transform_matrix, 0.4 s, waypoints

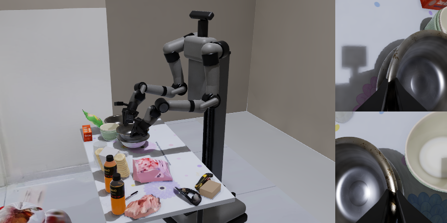R 495 -124 98, 60 25 -76, 1 -95 -30, 9. L 538 36 96, 41 -58 -70, -46 -80 39, 8. Base. Camera 1310 1482 828, -54 -77 -34, -82 57 0
right matrix: 0.800 0.006 0.600 0.495 -0.178 -0.953 0.246 -0.124 0.573 -0.303 -0.761 0.098; gripper: 0.009
left matrix: 0.785 -0.462 0.413 0.538 -0.164 -0.797 -0.581 0.036 0.597 0.388 -0.702 0.096; gripper: 0.008
base: 0.000 0.000 0.000

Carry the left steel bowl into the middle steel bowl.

right matrix: 0.804 0.013 0.594 0.494 -0.171 -0.953 0.252 -0.122 0.569 -0.304 -0.764 0.079; gripper: 0.000
left matrix: 0.785 -0.461 0.413 0.536 -0.166 -0.800 -0.576 0.038 0.596 0.384 -0.705 0.077; gripper: 0.000
